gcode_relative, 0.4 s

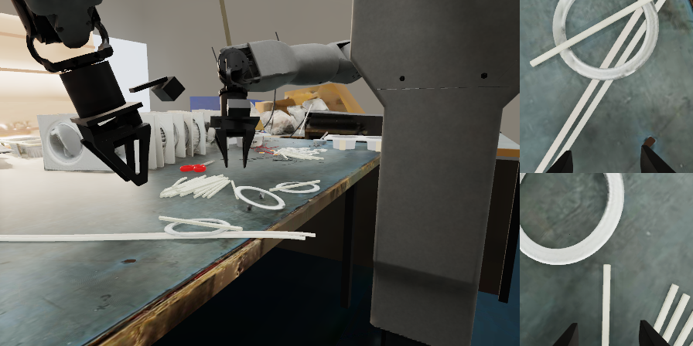R 373 90 73, -23 26 -94, 73 69 1, 35. L 323 378 101, -11 -32 -94, -94 33 0, 39. Camera -71 665 196, 54 -82 -20, -83 -55 0

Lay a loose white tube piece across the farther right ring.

T1 G91 G1 X16.7 Y-17.3 Z0.5 A0.1 B-0.1 C-0.2 S35.9
T2 G91 G1 X0.0 Y0.0 Z0.0 A0.0 B0.0 C0.0 S40.0
